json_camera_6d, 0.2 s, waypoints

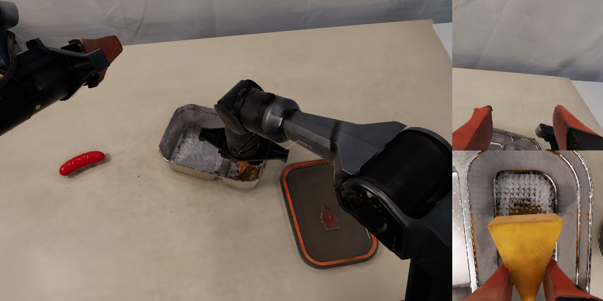R 36 14 746, 5 36 93, 95 26 -16, 24. L -169 -131 491, 46 -55 70, 82 -3 -57, 49. Camera 717, 0 -50 -86
{"right": {"position": [0.036, 0.014, 0.746], "rotation": [0.295, -0.897, 0.330, 0.954, 0.257, -0.156], "gripper": 0.024}, "left": {"position": [-0.169, -0.131, 0.491], "rotation": [-0.339, -0.833, -0.437, 0.821, -0.034, -0.570], "gripper": 0.049}}

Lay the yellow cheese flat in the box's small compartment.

{"right": {"position": [0.038, 0.027, 0.775], "rotation": [0.292, -0.900, 0.323, 0.955, 0.255, -0.153], "gripper": 0.000}, "left": {"position": [-0.169, -0.130, 0.493], "rotation": [-0.342, -0.835, -0.432, 0.819, -0.039, -0.572], "gripper": 0.050}}
